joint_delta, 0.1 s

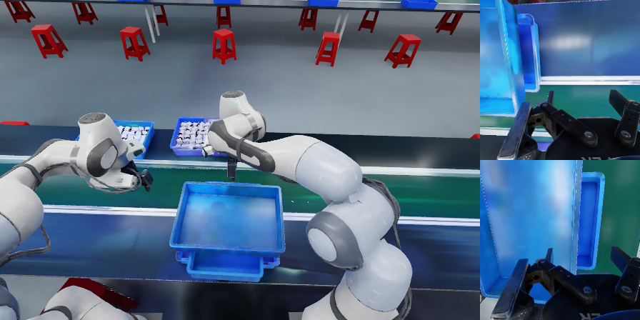R joints 7 13 26 -94 -2 100 125, 511 -24 324, -10 1 -99, 99 -3 -10, 88. L joints -27 -26 25 -134 8 110 -5, 424 339 323, -1 -5 -100, 4 100 -6, 87. Camera -100 -37 1078, 67 -2 -74, -1 -100 2

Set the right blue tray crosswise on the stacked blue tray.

done
